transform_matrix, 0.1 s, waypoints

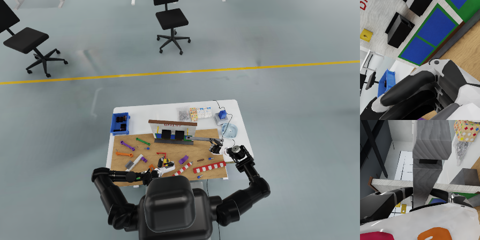R 465 -253 190, 77 63 1, 5 -5 -100, 19, tips -24 123 188, -26 165 195, -32 130 140, -50 131 137, -69 135 136. L 335 70 170, 93 8 -36, -24 -59 -77, 27, tips 25 123 190, 26 171 195, 33 132 138, 50 134 137, 68 137 134. Camera 8 -25 1314, 49 -1 -87, -2 -100 0
right matrix: 0.631 0.055 0.774 0.465 -0.773 -0.050 0.633 -0.253 0.073 -0.997 0.011 0.190; gripper: 0.019; thumb: -0.024 0.123 0.188; index: -0.026 0.165 0.195; middle: -0.032 0.130 0.140; ring: -0.050 0.131 0.137; little: -0.069 0.135 0.136
left matrix: 0.275 -0.245 0.930 0.335 -0.806 -0.586 0.084 0.070 0.525 -0.772 -0.358 0.170; gripper: 0.027; thumb: 0.025 0.123 0.190; index: 0.026 0.171 0.195; middle: 0.033 0.132 0.138; ring: 0.050 0.134 0.137; little: 0.068 0.137 0.134

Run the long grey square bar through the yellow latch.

right matrix: 0.634 0.058 0.771 0.467 -0.770 -0.052 0.636 -0.244 0.077 -0.997 0.011 0.192; gripper: 0.000
left matrix: 0.275 -0.246 0.930 0.335 -0.806 -0.586 0.083 0.070 0.525 -0.772 -0.359 0.171; gripper: 0.034; index: 0.026 0.169 0.194
